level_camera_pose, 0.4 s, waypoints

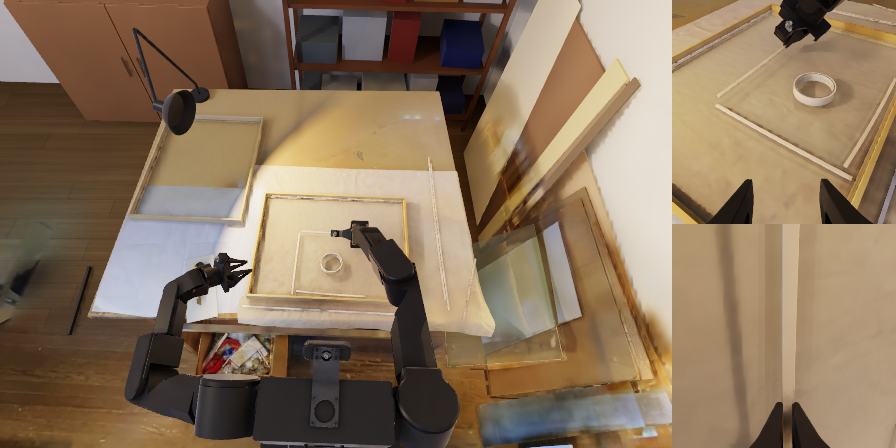R 95 1296 769, 2 85 52, 4 -52 85, 4. L -287 1144 552, 80 35 49, 52 0 -85, 33. Camera 1330, 0 85 53, 100 -1 0
R524824442502585552504448585004 L428786388580535549552500415033

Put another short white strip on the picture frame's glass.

R524827441502586552504448586000 L428786388580534549552500414035
